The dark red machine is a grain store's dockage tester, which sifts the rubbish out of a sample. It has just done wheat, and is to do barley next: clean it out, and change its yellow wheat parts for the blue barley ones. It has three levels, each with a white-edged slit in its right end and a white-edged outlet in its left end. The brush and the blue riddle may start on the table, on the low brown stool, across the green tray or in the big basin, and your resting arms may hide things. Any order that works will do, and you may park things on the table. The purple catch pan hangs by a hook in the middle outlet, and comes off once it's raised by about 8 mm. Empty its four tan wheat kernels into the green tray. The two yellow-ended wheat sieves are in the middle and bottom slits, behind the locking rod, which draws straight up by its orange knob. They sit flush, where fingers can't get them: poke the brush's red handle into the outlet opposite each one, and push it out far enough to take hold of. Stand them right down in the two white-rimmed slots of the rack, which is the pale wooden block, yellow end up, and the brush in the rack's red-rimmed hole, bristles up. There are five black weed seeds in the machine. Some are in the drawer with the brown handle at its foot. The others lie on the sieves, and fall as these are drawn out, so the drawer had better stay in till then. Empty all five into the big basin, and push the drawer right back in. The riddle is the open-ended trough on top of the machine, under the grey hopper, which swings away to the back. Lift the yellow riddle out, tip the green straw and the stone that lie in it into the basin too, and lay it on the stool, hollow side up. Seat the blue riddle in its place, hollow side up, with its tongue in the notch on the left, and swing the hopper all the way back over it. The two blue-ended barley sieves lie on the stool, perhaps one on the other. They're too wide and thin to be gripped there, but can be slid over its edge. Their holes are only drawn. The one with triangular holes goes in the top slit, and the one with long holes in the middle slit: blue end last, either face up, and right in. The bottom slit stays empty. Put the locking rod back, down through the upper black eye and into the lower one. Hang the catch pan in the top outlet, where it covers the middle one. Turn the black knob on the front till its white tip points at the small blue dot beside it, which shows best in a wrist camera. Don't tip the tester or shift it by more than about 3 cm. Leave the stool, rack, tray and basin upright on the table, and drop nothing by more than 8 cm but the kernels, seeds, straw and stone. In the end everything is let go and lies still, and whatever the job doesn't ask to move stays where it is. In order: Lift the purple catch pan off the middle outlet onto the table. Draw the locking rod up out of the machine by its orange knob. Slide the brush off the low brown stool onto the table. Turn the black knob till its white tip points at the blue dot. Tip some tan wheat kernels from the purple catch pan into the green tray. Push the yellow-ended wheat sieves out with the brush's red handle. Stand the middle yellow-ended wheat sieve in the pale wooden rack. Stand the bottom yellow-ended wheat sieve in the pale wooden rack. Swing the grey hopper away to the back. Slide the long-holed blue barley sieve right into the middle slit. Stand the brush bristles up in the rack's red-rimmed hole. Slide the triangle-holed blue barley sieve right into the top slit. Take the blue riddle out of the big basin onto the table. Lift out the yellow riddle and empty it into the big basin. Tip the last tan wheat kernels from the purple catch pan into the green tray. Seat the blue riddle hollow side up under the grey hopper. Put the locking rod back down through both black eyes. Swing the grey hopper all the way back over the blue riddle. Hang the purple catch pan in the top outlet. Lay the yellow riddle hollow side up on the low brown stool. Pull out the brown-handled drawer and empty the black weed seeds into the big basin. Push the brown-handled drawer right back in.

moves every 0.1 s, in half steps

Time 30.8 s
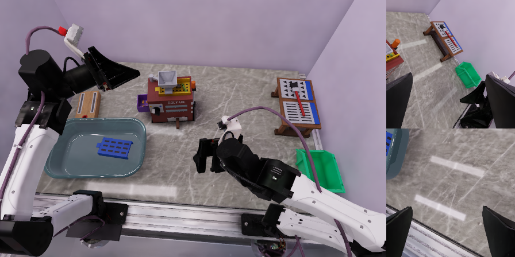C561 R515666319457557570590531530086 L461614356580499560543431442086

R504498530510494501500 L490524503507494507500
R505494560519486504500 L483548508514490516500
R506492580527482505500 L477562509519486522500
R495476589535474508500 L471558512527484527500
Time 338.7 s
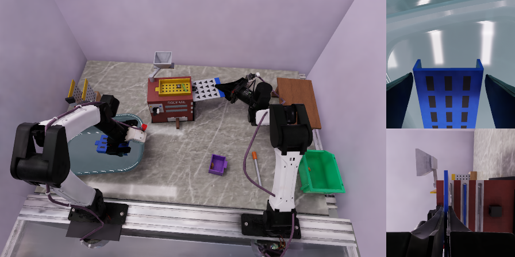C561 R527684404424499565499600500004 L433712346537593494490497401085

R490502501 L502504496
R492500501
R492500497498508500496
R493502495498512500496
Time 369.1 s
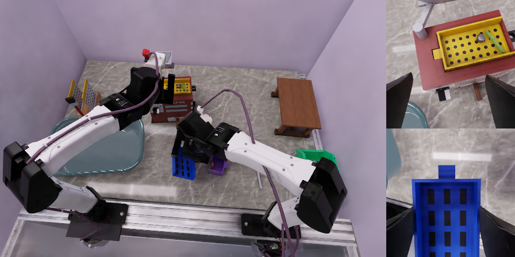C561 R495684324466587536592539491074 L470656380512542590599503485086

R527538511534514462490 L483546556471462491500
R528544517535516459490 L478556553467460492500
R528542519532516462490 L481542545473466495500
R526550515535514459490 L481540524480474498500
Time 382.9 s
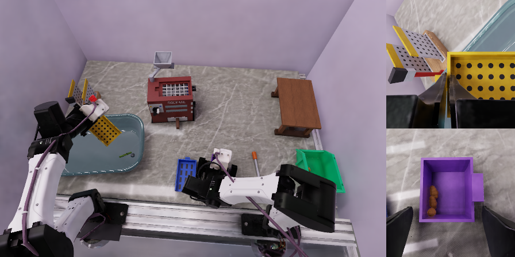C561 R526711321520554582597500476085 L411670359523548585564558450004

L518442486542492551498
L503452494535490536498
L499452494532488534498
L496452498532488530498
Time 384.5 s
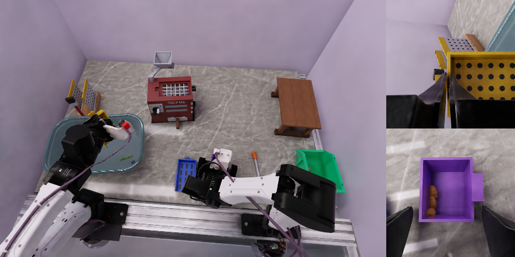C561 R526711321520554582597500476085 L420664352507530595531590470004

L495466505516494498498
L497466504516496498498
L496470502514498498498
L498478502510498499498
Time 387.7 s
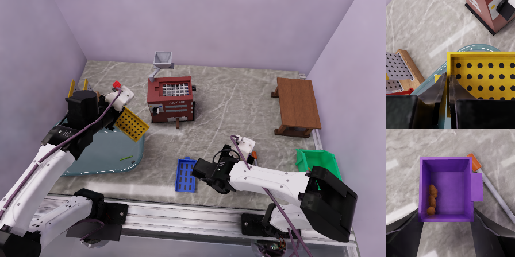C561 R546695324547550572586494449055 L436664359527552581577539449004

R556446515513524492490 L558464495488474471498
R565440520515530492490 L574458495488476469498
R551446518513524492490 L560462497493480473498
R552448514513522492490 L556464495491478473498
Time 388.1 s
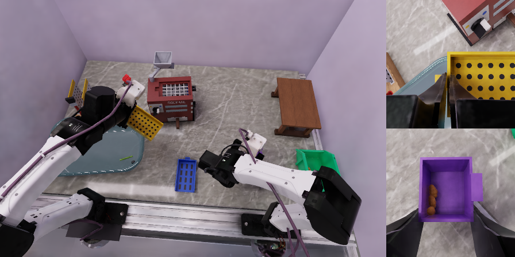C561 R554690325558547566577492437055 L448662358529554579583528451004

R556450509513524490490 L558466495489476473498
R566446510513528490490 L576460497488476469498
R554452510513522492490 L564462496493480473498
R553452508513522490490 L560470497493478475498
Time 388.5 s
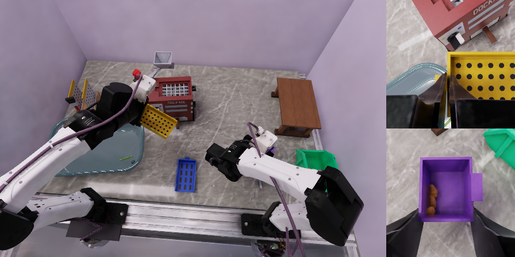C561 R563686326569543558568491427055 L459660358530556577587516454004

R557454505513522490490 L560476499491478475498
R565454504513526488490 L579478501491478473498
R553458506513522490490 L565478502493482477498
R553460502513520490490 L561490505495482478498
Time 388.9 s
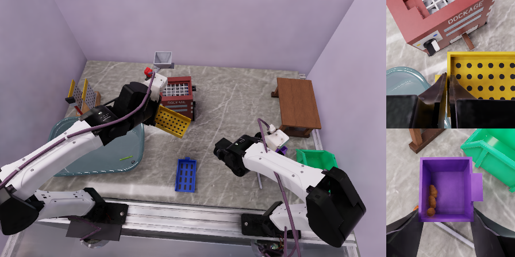C561 R572683325578539549557491418055 L470661357531558575590507457004

R554460500513522488490 L559496509498482480498
R566460498513526488490 L576502513497482478498
R552464498511520489490 L568492514502486480498
R550466496511520489490 L563496521504486481498
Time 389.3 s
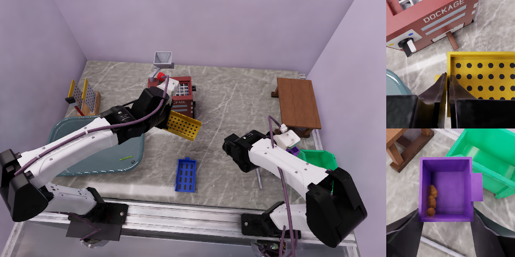C561 R580681323585535539545491411055 L479668356530562573592502460004

R554468494511520489490 L560500527508486481498
R565470490513526488490 L570510530510488483498
R555472491511520489490 L560504527508490485498
R553476488508518487490 L559512525508490485498
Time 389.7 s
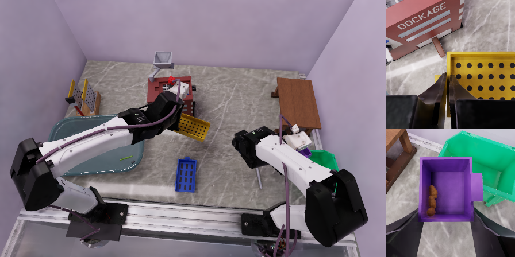C561 R588679322590532529532494405055 L487674358530561573592500462004

R557478485508518485490 L558516527510490487498
R570482477506526485490 L566528530510490487498
R558484481505520487490 L553524524509492489498
R552484484507518487490 L553530524507492489498
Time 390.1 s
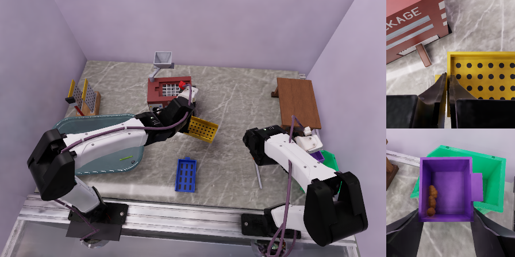C561 R597678318595528516518495402055 L495682360531560573593499462004

R555486485508518487490 L553528526509490489498
R566488482508524485490 L562538527509490489498
R555488485507518487490 L553530522507492491498
R551486490506516485490 L555526524507492489498
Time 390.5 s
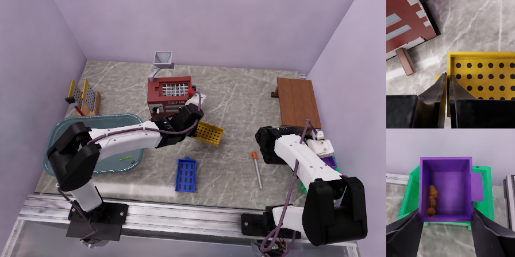C561 R606678314597525503504497400055 L501693362530561573593500462004

R553486490506516485490 L560516529508492487498
R565486484506522483490 L571518534510490485498
R555488487504518485490 L564510529510492487498
R530486500503508488490 L549506522508492487498
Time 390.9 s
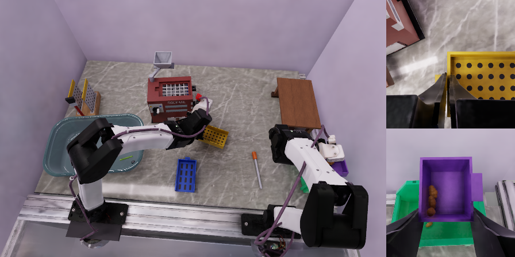C561 R614678310597521492492500400055 L508702363530562573593500463004

R511486511501498490490 L537500522510492487498
R505486511499496492490 L529486523510490485498
R505486509467490494490 L525494521510492487498
R505486505439486497490 L520498516509492489498
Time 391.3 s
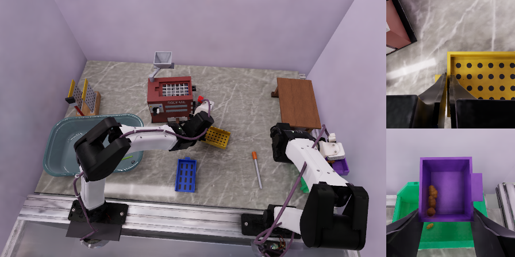C561 R614678311598521492493494400055 L510705365531560574593498463004

R505486505439486495490 L516496514507492491498
R505486507433486496490 L511504511505492493498
R503484512435486496490 L507508507505492493498
R504482514437486497490 L507510507505494493498
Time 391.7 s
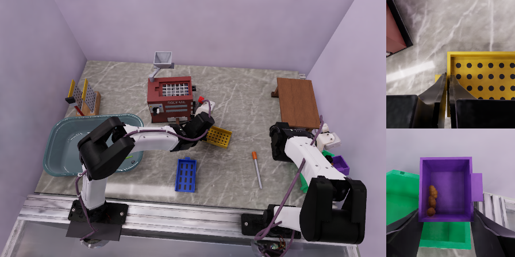C561 R614678310597521492500463407055 L512706366531558575593497463004

R504480514445488497490 L505510505505494495498
R504480514439486497490 L502512504503494496498
R504480516429484498490 L502514504503494496498
R504482514427484499490 L502512502504494498498
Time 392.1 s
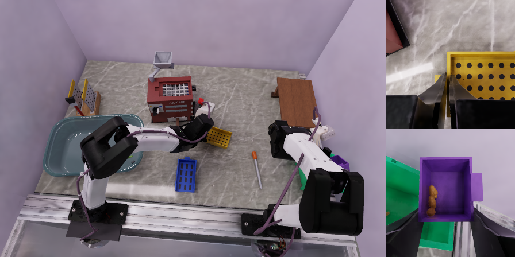C561 R615678310597521491506437423055 L512709366532557575593496463004

R502482516415480498490 L500508502502494498498
R502482518403478500490 L500502502502494498498
R502480520393476501490 L500498502502494498498
R500480520387474501490 L500498502502494498498
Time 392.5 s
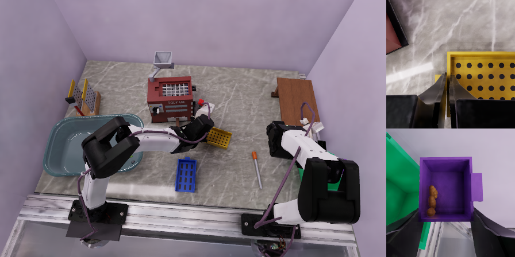C561 R615678310597520490515409460055 L512710366532558575593496464004

R500478520395476501490 L500498502502494498498
R501480522403476502490 L500498502502494498498
R500482520409478501490
R500482520411478501490
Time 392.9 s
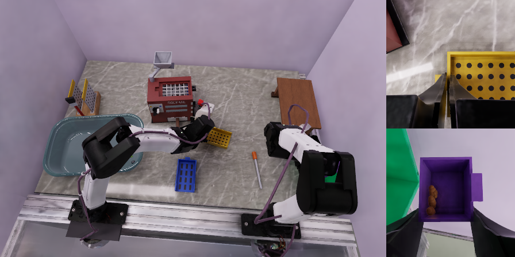C561 R615676312598520490520402506055 L512710366530557576594496466004

R498488516411480501490
R498490514411480501490
R497492510409480501490
R499492508407478501490
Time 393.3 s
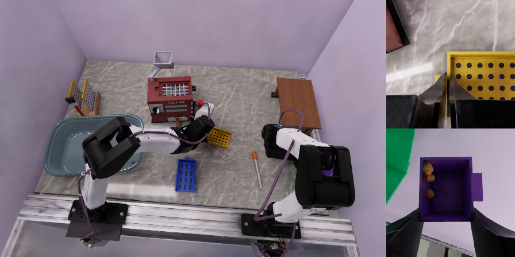C561 R615676313598519490522413544055 L512710366530557577594496466004

R499492508405478501490
R499492510405478501490
R497492512409480501490
R496492515411480501490
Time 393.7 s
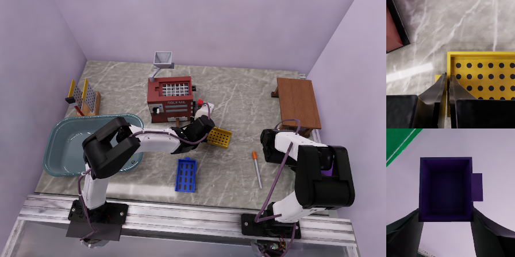C561 R616676313598519490519439577055 L512710366530557577594496466004

R495494513410480503490
R497494510405480501490
R497494508428484501490
R497492510452486500490
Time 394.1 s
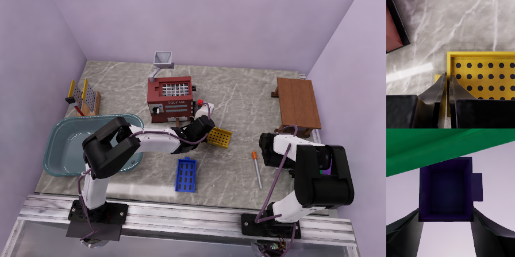C561 R616677314598518490515470594055 L512710366530557577594496466004

R495492511471490497490
R495492509484492498490
R495490509492494497490
R495490509494494497490
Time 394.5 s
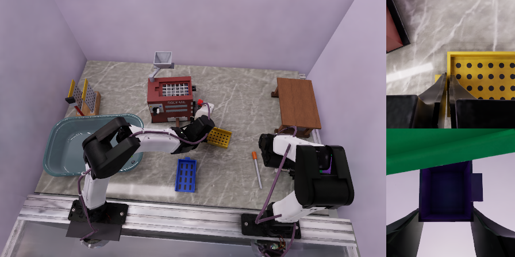C561 R615677314598518491513478597055 L512710366530557577594496466004

R497492506496496497490
R498492504
R500494502
R500496502
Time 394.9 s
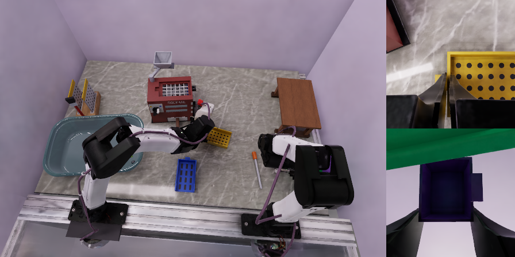C561 R615677315598517492511480597055 L512710366530557577594496466004

hold
hold
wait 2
R500500500538506497490 L502498502500500500520
R500500500576512495490 L502498502500500500520
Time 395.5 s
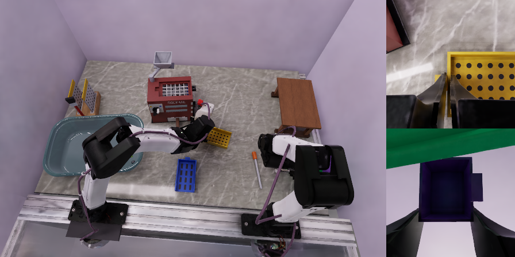C561 R615676315598516492512475596055 L512709366530557577594496466013

R500500502608518493490 L502498502500500500517
R500500504628520493490
R500504502636524492490 L496506498
R502506498640524491490 L496506497
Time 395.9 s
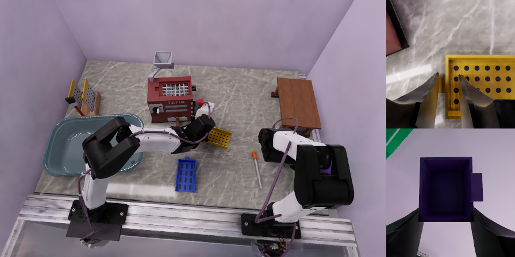C561 R615675315598517493517430570055 L513709367531556577594495466023

R504506498644526491490 L495484495
R503506496644526491490 L493460493
R504504498640526491490 L487438477500504502500
R504502500634524492490 L479414460500508500500
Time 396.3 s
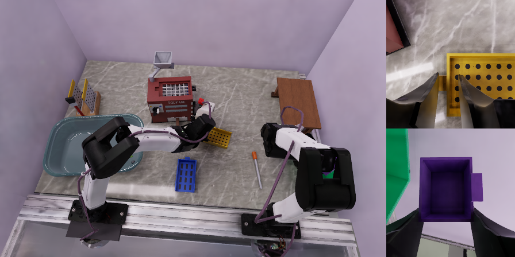C561 R615675314598517493518403515055 L512707366530557576594496466023

R504500502612520493490 L476406454502510498500
R502500502616520492490 L466424450502524498500
R503500506624522491490 L451468447500538504500
R503500506636524492490 L443506442497552510500
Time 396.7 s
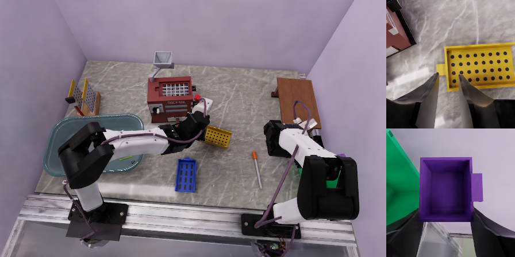C561 R614675312598518493514408464055 L509696359539555574590494457023

R505498507644526491490 L449512446499558510500
R505498507646526491490 L457494457502560504500
R505500505646526491490 L463480458506562497500
R504504503644526491490 L468476453505566495500
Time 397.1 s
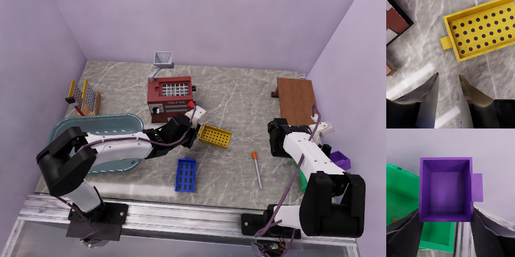C561 R614675312598518494505449414055 L502698353554558561577497436023

R504508502642526491490 L468480449505568495500
R477508511600510498490 L470486449506564497500
R449508524561492505490 L470492449506562497500
R439508528529480507490 L476494453504554498500
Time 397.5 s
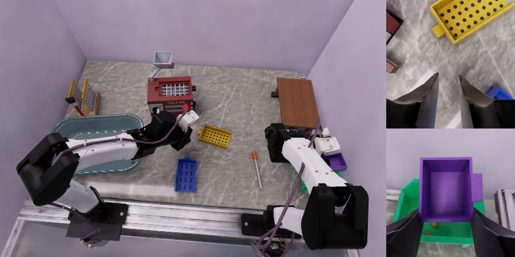C561 R610675314598518502503492400055 L497696349568557547558497419023

R427508531511474511490 L474496453504552498500
R425508527504474516490 L470498449502552498500
R428508523500476516490 L468502449500548500500
R424512521496476519490 L463506444498548502500
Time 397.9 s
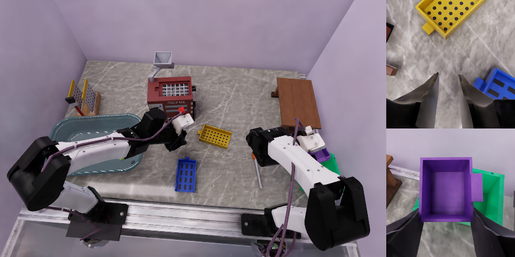C561 R599675319596519521522495403055 L494694346577555534541499409023

R422516517492476519490 L463508440498552502500
R427516517492478517490 L465512440496548502500
R424520517490476517490 L460512436496550502500
R421522516488474518490 L460512432494552503500
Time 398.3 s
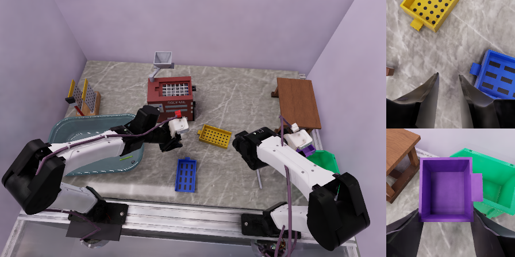C561 R588675323590524536538494408055 L491694342581555520523500403023

R427522513488478518490 L462510434494548501500
R421526512488474518490 L460508434494550501500
R417532512486472518490 L462502432496552498500
R423534509486474518490 L466498438496548498500
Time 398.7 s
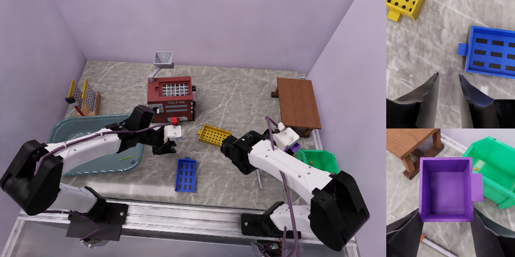C561 R577676325582529550554492416055 L485697337581558503504500400023

R416538508488472518490 L478490450495536495500
R412540507488472520490 L490484463497524492500
R418540506488474518490 L496484470495516493500
R416546502486472518490 L497484476495510493500
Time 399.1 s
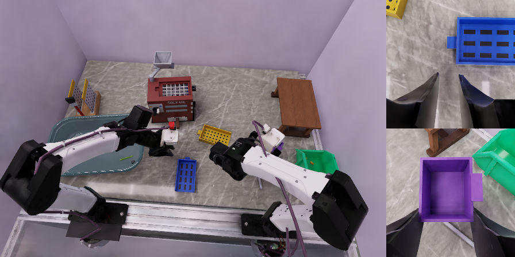C561 R566679327571535561567492426055 L484697334581558496495500400023

R413552500486470518490 L497484478495508493500
R417552498486472518490 L498484480495508493500
R414560492486470516490 L498484482495506495500
R416566486484470514490 L497490488496504497500
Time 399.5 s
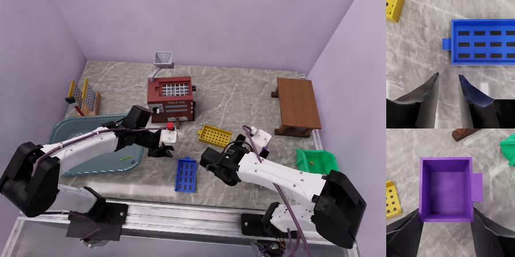C561 R555683327558540571579495438055 L483696332582556493492499400023

R417568484484470514490 L499496492
R415570484484468514490
R413570484484468516490
R415568484486468514490
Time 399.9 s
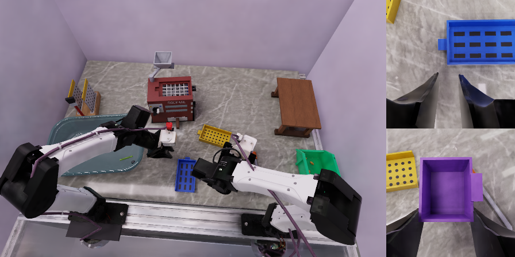C561 R544689325544545578588495453055 L483695331583556491491498400023

R409570483484466516490
R409570483486466516490
R412566484486468516490
R430554488488476514490
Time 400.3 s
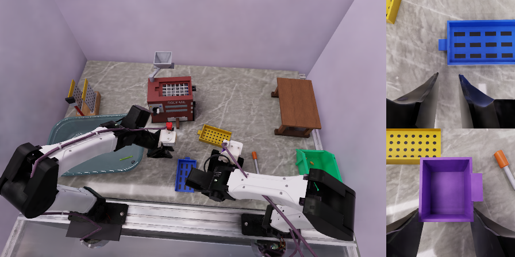C561 R533696323530549582595496468055 L483695331583556491491498400023

R447554492489484511490
R461556493489488511490
R469560492491490509490
R471558491491492509490
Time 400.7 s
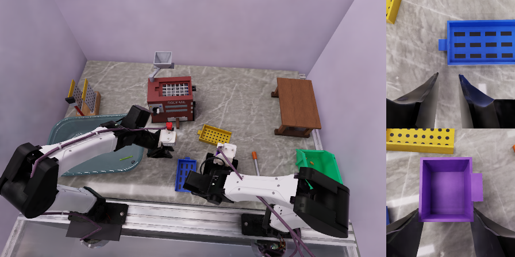C561 R530701322525551582596497473055 L483695331583556491491498400023

R471546493491494509490
R475542495491494509490
R481540494493496509490
R485542494493496507490
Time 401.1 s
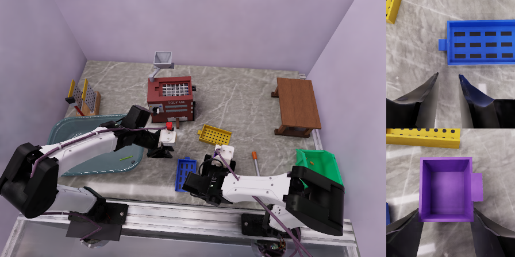C561 R528704323523552582597498474055 L483695331583556491491498400023

R485542494493498507490
R485542494493498507490
R485534494493498507490
R487530493493498507490
